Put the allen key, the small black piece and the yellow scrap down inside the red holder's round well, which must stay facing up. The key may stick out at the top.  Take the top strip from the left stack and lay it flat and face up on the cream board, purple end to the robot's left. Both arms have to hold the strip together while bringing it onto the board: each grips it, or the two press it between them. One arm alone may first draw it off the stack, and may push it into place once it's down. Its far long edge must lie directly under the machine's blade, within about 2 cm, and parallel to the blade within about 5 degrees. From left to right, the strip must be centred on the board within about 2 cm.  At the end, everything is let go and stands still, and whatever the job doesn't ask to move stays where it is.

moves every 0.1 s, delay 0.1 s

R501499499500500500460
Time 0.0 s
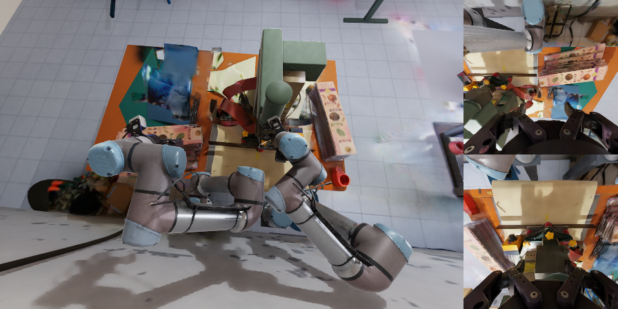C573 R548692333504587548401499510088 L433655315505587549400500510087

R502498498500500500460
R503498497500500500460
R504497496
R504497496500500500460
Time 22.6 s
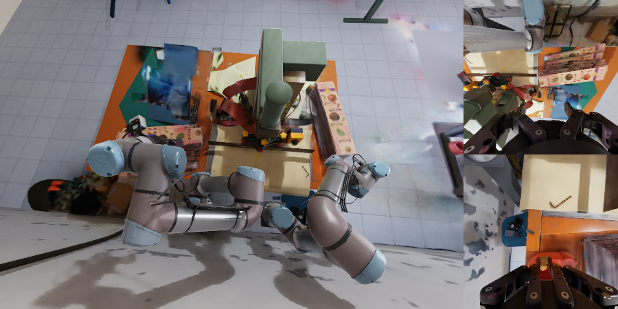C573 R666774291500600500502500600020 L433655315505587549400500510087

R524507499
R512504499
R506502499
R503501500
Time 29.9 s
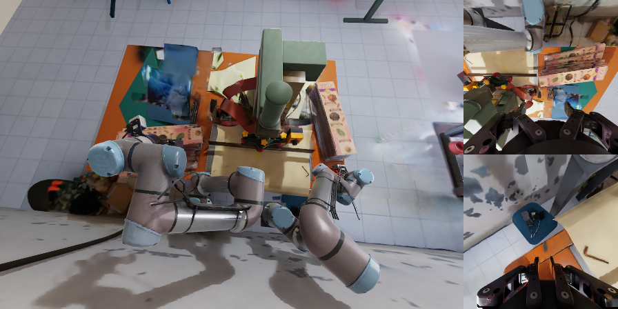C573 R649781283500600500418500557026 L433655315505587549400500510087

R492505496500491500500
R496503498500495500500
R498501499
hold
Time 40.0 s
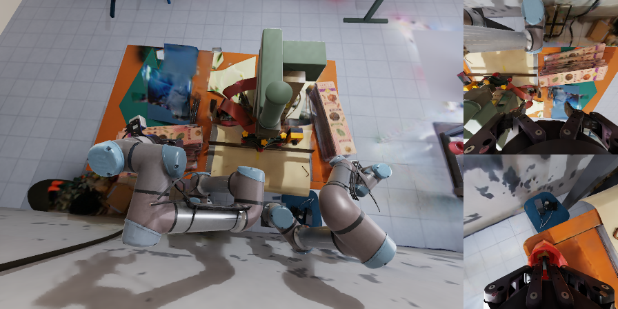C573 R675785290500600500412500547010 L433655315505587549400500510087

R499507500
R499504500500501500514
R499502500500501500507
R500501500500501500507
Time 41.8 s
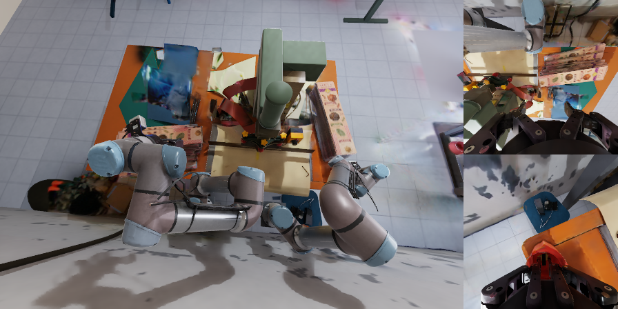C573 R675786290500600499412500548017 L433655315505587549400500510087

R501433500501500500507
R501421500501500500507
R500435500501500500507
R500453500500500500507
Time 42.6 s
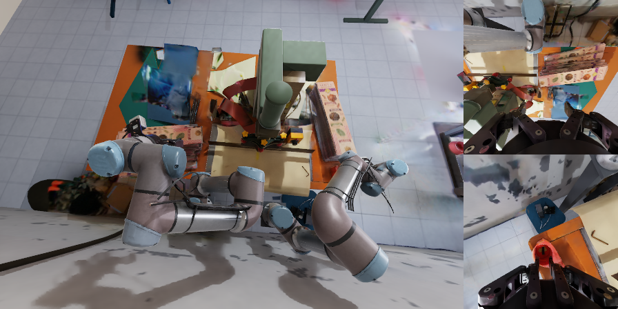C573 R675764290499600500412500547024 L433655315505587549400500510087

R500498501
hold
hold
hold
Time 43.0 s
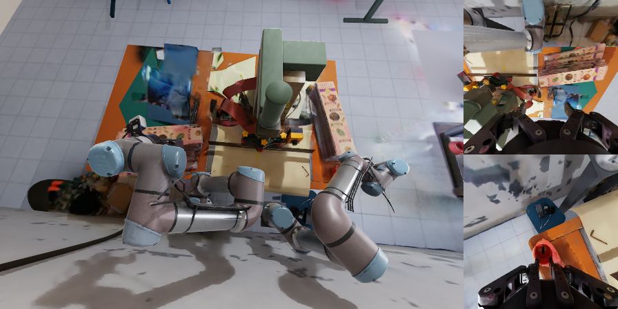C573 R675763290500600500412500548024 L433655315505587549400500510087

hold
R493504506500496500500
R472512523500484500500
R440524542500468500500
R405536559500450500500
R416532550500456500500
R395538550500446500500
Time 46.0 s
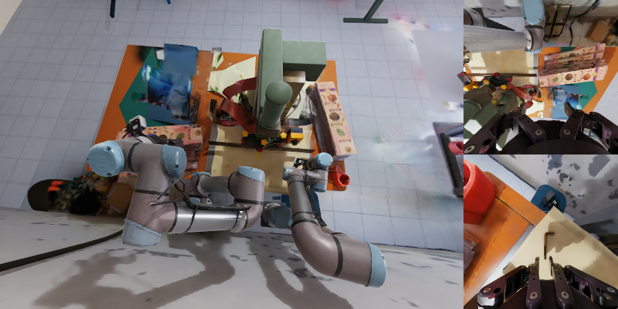C573 R609785305500600500416500446024 L433655315505587549400500510087

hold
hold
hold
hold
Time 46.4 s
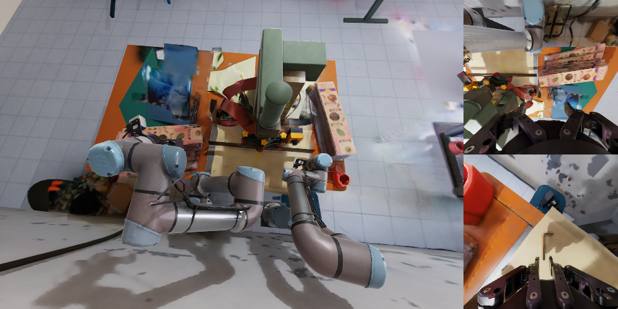C573 R609785305500600500415500447024 L433655315505587549400500510087

hold
R501502499
R502505498
R502507496500501500500
R502509495
R502509495
R502509495499502500500
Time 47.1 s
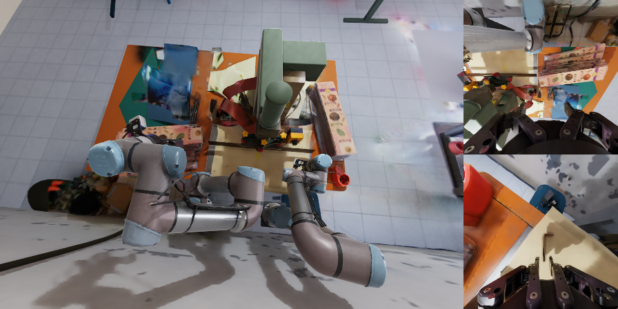C573 R609786304500600500415501447024 L433655315505587549400500510087

R502508496
R502507496
R502506497
R502506497
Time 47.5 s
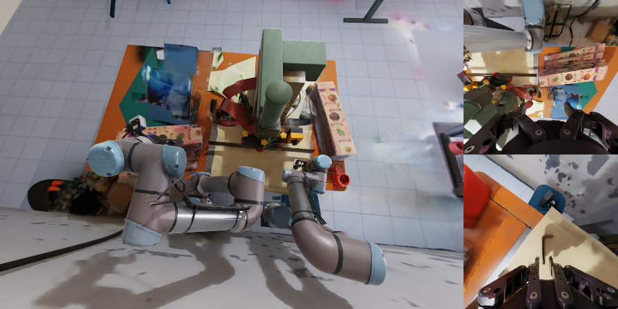C573 R609788303500600500415500448024 L433655315505587549400500510087

R501506498
R501506499
R501505499
R501505499
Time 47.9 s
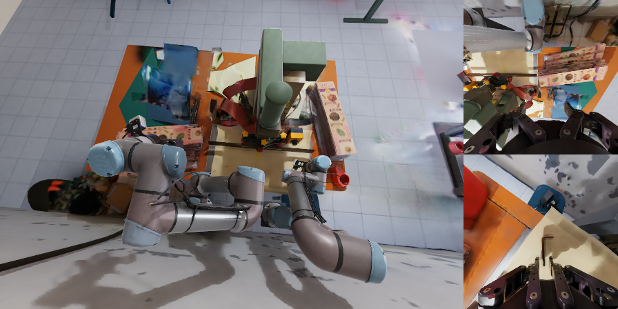C573 R610789303500600500414500448024 L433655315505587549400500510087

R501505499
R500505499
R500505499
R500505500
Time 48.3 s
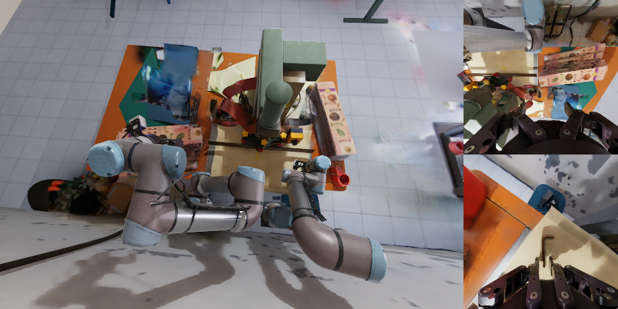C573 R610790303500600500414500449024 L433655315505587549400500510087

R500504500
R500504500
R500504500
R500504499
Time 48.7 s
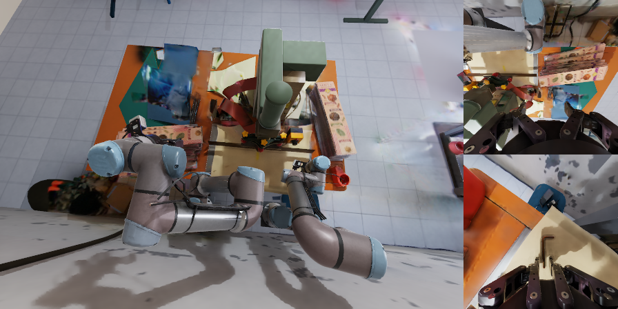C573 R610791303500600500414500448024 L433655315505587549400500510087

R500503499
R501503499
R501502500
hold
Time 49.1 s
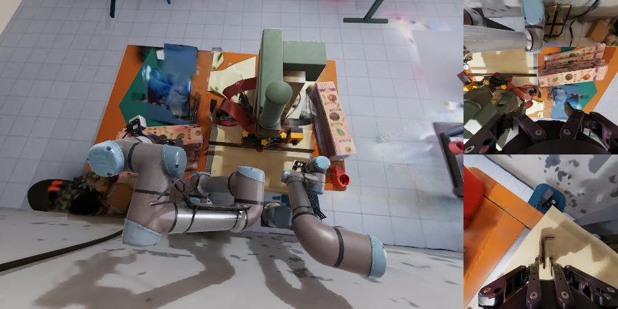C573 R610792303500600500414500448024 L433655315505587549400500510087

hold
hold
hold
hold
R500500500500500500477
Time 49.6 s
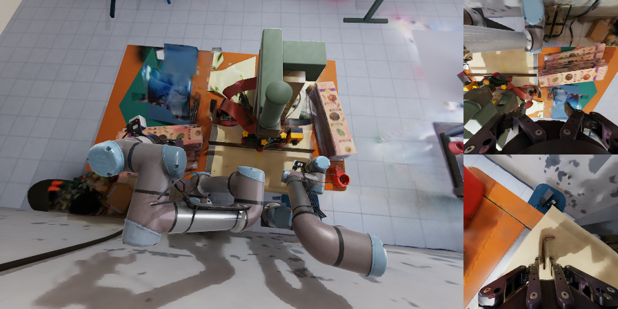C573 R610792303500600500414500448024 L433655315505587549400500510087

R500500500500500500477
R500499500501500500477
hold
R500499500500500500490
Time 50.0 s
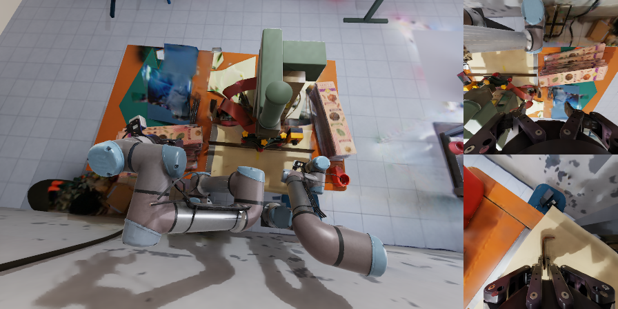C573 R610792303500600500414500448011 L433655315505587549400500510087

hold
hold
hold
hold
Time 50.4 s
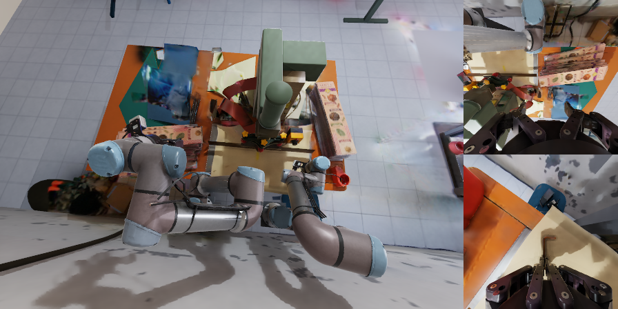C573 R610792302500600500414500448005 L433655315505587549400500510087

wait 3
R500493501
R500486500
R500476500
R500469500
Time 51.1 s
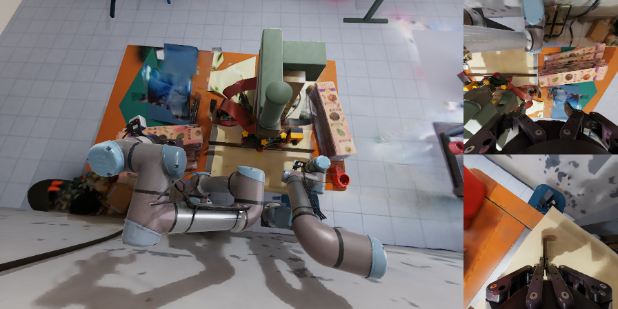C573 R610791303500600499414500448005 L433655315505587549400500510087

R500462500
R500457500
R511455498
R521454496
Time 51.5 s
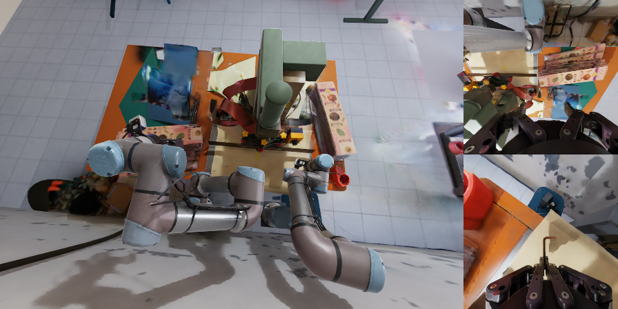C573 R610782303500600499414500448005 L433655315505587549400500510087

R521464495
R517476496
R511486497
R506493498
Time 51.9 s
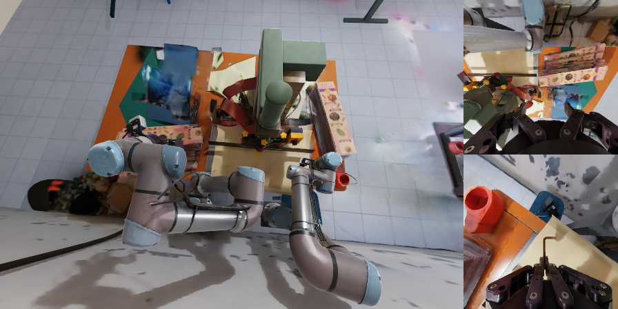C573 R614773302500600499414500449005 L433655315505587549400500510087

R503497499
R501499499
hold
hold
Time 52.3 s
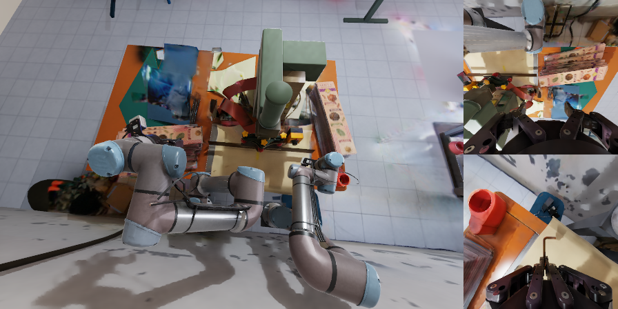C573 R615772302500600500414500449005 L433655315505587549400500510087

hold
R501501500500501500496
R505502501501503499496
R510503502501507496496
R518505504502512494496
R525506504503517491496
R533507505504523488496
R540507506505528486496
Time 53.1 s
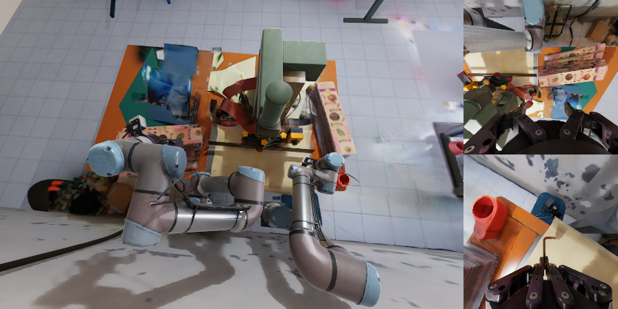C573 R619773302505600501410505456005 L433655315505587549400500510087

R546506506507532484496
R551505506509536482496
R555503505512540480496
R559500503514543479496
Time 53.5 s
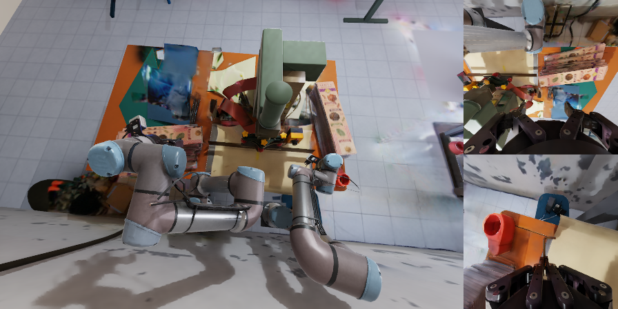C573 R630774304519598503404519481005 L433655315505587549400500510087

R561497501517545478496
R563494498520547478496
R563491496523548477496
R562488493525548477496
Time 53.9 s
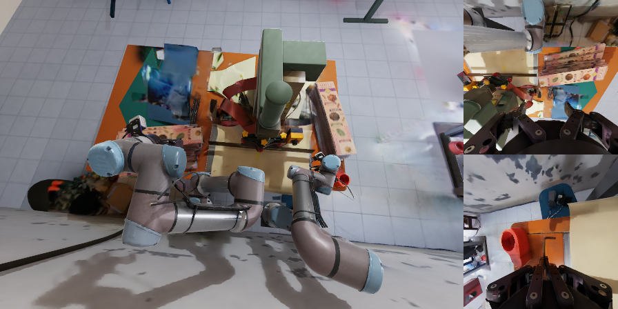C573 R644773304538592505409536520005 L433655315505587549400500510087

R560484489527548477496
R558481486529547477496
R554479483531546477496
R550477480532544477496
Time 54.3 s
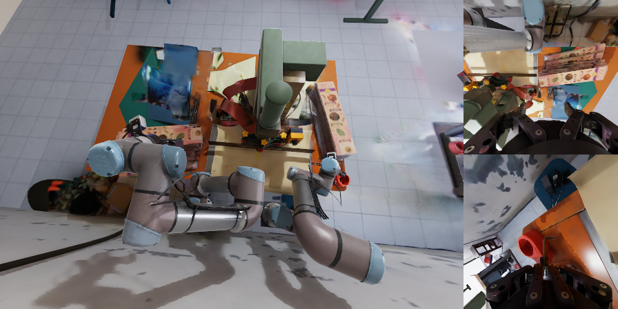C573 R659770302558582504434544561005 L433655315505587549400500510087

R546476478533542478496
R541475476533539479496
R536475475532536480496
R531476475530532481496
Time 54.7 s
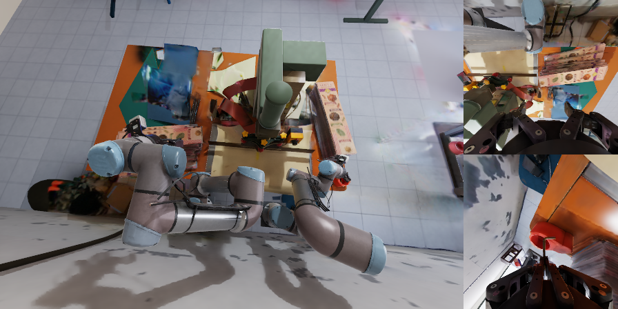C573 R670764296573568501468533589005 L433655315505587549400500510087

R526478476528529483496
R521480478525525485496
R517483480522521487496
R513486484517516489496
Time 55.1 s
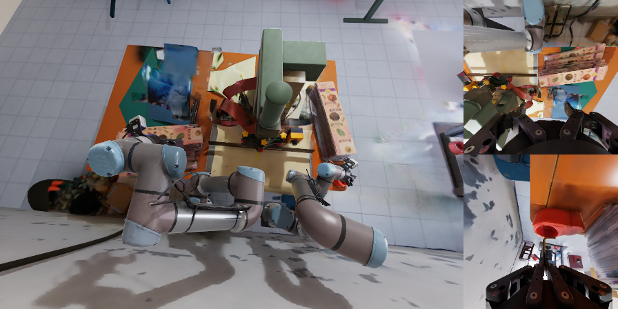C573 R677759291582558496493516599005 L433655315505587549400500510087

R509490488513511492496
R506494492508507495496
R503497495505504497496
R501499497502502499496
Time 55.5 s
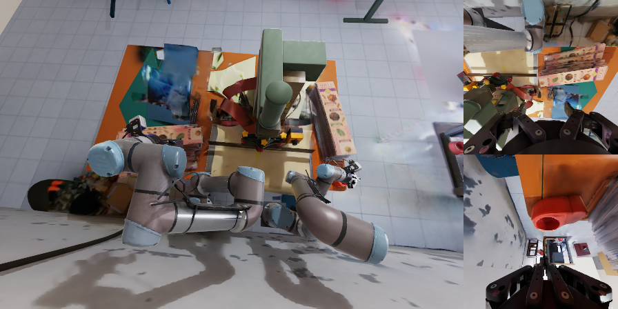C573 R680755287586551493507501600005 L433655315505587549400500510087

hold
hold
hold
hold
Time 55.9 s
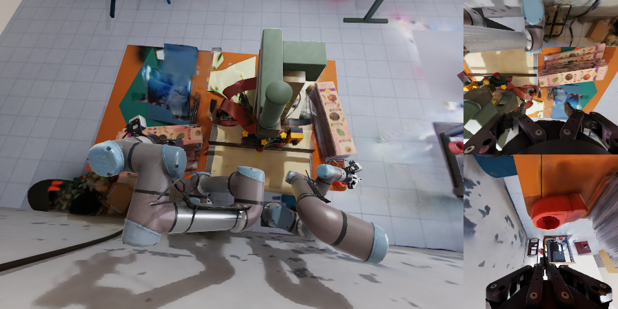C573 R680755287586550492509500600005 L433655315505587549400500510087

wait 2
R501505502
R501510503
R501516503
R501521502
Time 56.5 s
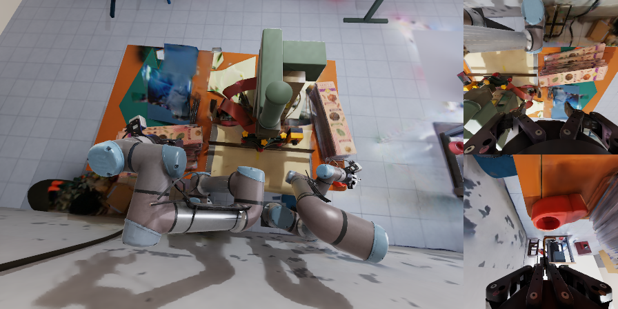C573 R680756287586550492509500600005 L433655315505587549400500510087

R501523501
R501525501
R500524500
R500524500
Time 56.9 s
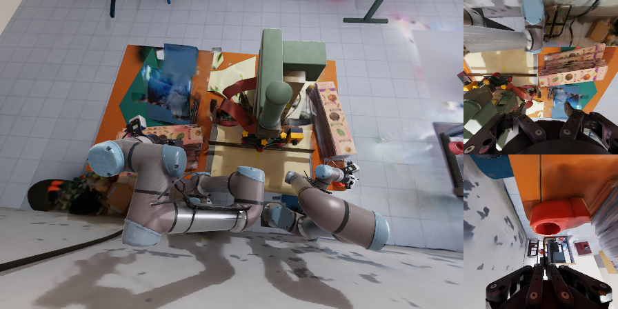C573 R680761287586550492509500600005 L433655315505587549400500510087

R500524500
R500525500
R500525500
R500524500
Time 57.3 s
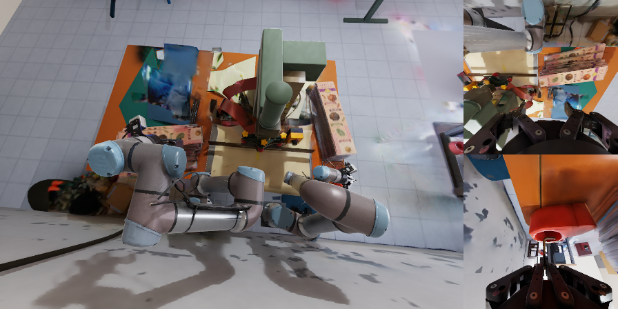C573 R680767287586550492509500600005 L433655315505587549400500510087

R500524500
R500524500
R500520501
R500517501
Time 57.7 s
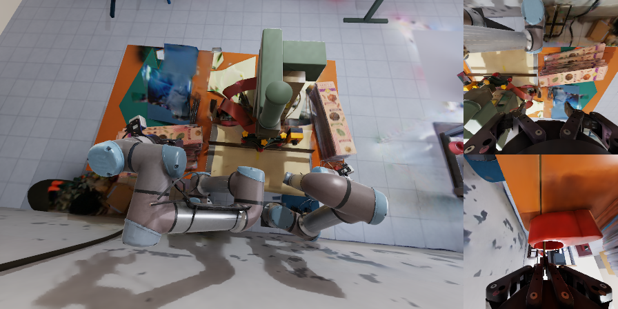C573 R680772287586550492509500600005 L433655315505587549400500510087

R500511501
R500507500
R500504500500500500514
R500503500500500500513
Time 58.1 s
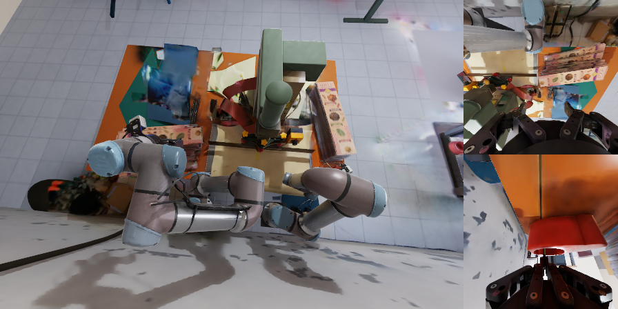C573 R680775287586550492509500600005 L433655315505587549400500510087

R500502500500500500513
R500501500500500500513
R500501500
hold
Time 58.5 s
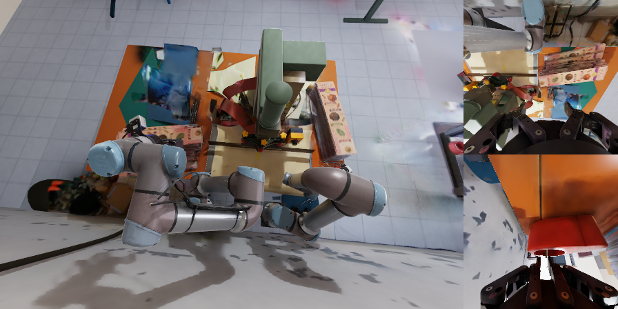C573 R680776287586550492509500600018 L433655315505587549400500510087

hold
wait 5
R500494501
R500488500
R500469501
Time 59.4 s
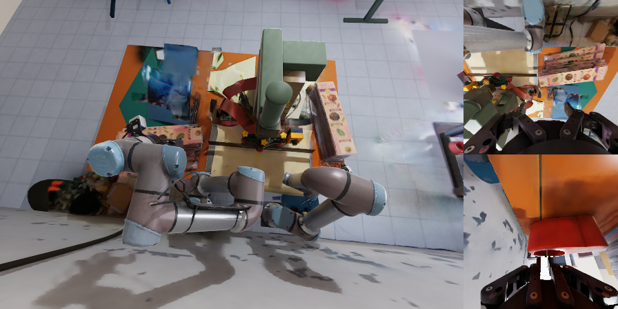C573 R680776287586550492509500600018 L433655315505587549400500510087

R500452501
R500434501500500500483
R500421501501500500483
R500435500501500500483
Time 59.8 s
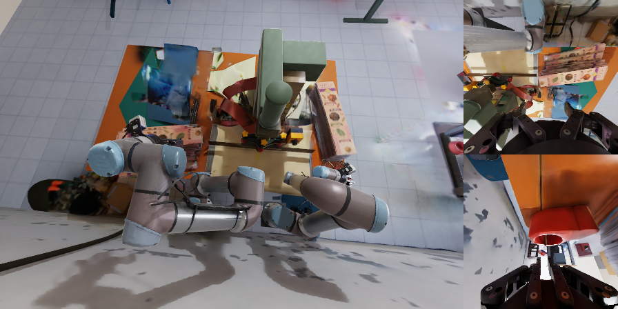C573 R680766287586550492509501600018 L433655315505587549400500510087

R499453500
R499473499500500500495
R499486500
R500493500
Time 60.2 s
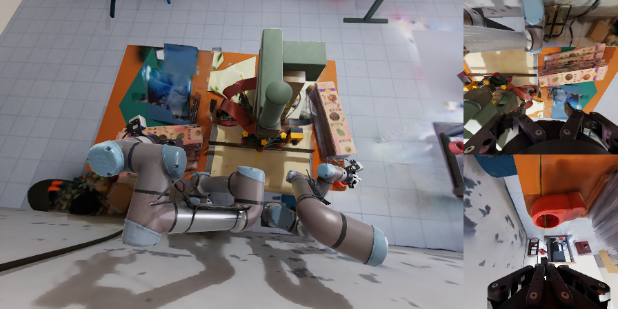C573 R680754287586550492509500600001 L433655315505587549400500510087

R500496501
R500498501
hold
hold
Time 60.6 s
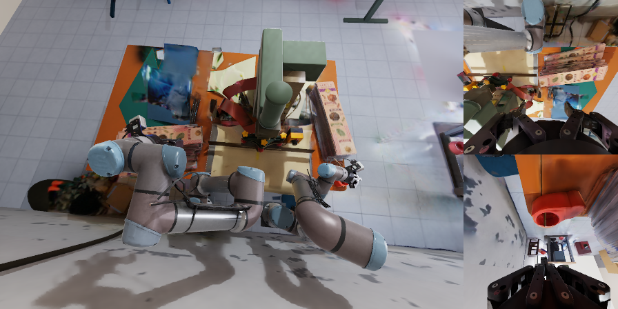C573 R680752287586550492509501600001 L433655315505587549400500510087

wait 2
L498500500
L492500500499498499500
L483500499498496497500
L471500499497492495500
L459501498496489493500
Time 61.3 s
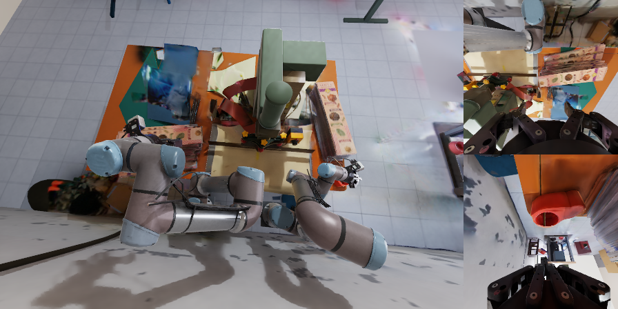C573 R680752288586550492509500600001 L432655315505587549400501508087

L446502498494486491500
L434505499493482490500
L423508500492479489500
L413513502491476488500
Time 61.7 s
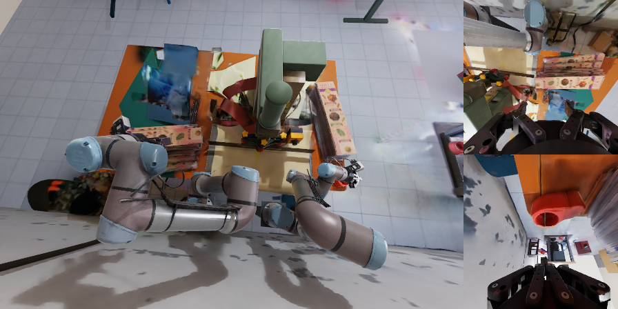C573 R680752287586550492509500600001 L420655315506589545400508497087

L404518505490474487500
L396524507489471487500
L390530511488469487500
L385538514487467487500
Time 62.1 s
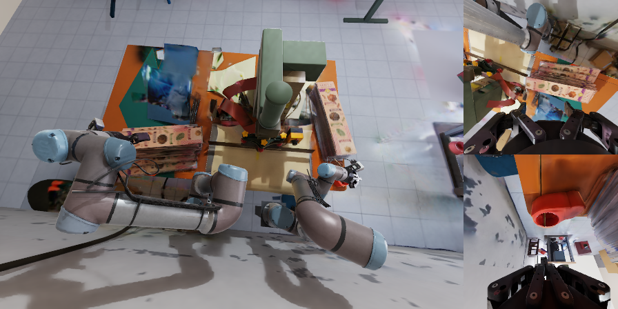C573 R680752287586550492509500600001 L398659316507592539405517475087

L382545518486466487500
L381554521486464488500
L409544517489473491500
L410550520489472492500
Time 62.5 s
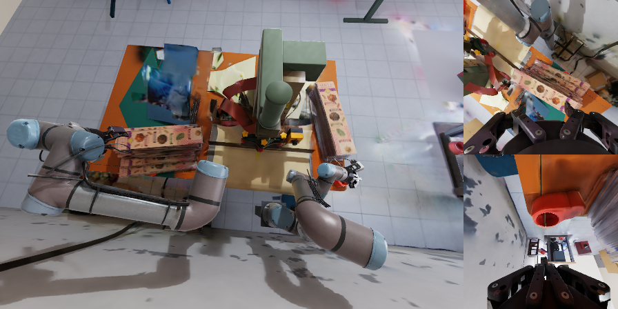C573 R680752287586550492509500600001 L370669321507595530418523448087

L410556523489471493500
L404566527488468494500
L401576531487465494500
L424561525490472496500
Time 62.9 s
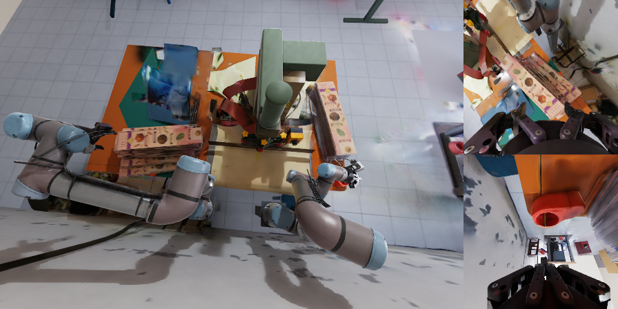C573 R680752287586550492509500600001 L348682326507597523435521427087

L426566526490472497500
L429571528490472497500
L427579531490470498500
L427586533490468498500
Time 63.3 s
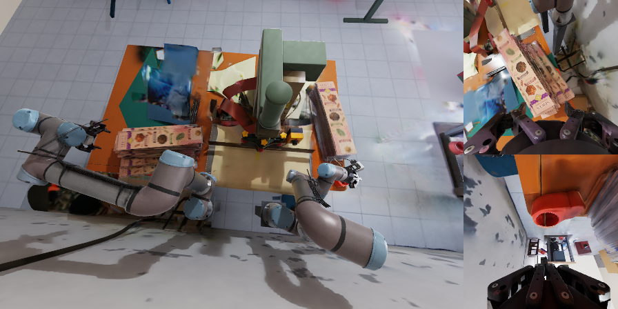C573 R680752287586550492509500600001 L329698333505599515455516412087

L432588533490469499500
L438587532490470500500
L446583530491472501500
L454577527492475501500
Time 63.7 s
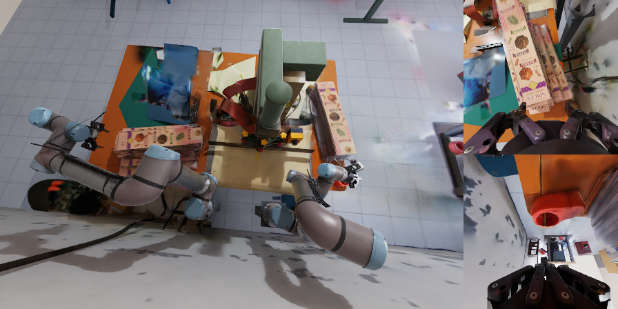C573 R680752287586550492509500600001 L313719341503600508480508402087

L461570524493478502500
L469560520494481502500
L476548516496485501500
L483535512497489501500
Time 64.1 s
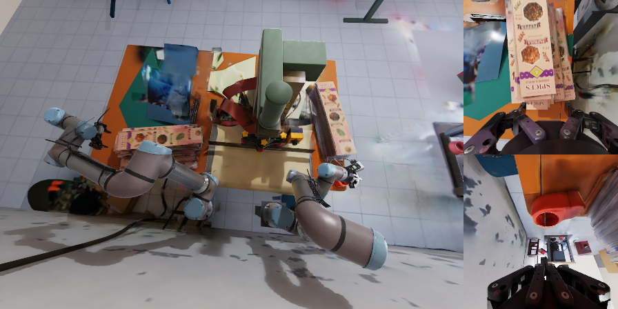C573 R680752287586550492509500600001 L303736348501600502499502400087

L489522508498493501500
L494513505499496501500
L497507502
L498503501
